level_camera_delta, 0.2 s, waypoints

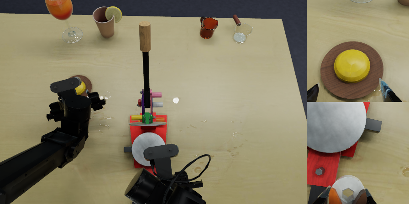R 28 680 96, -2 89 45, 99 -4 13, 33. L -240 705 349, -25 51 82, 96 0 29, 68. Camera 746, 0 91 42, 100 0 0

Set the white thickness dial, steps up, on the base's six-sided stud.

R480498505505508503467 L500500500500500500501
